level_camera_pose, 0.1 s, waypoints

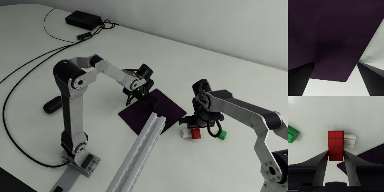R 213 658 365, 0 98 18, -100 2 -9, 32. L 18 702 529, 33 90 28, -74 6 67, 88. Camera 718, 0 78 62, 100 0 0
R553664341500598518400502491032 L505676382533590528426506567088

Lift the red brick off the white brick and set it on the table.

R553658341499598521400501491020 L505676382532591527426507567088
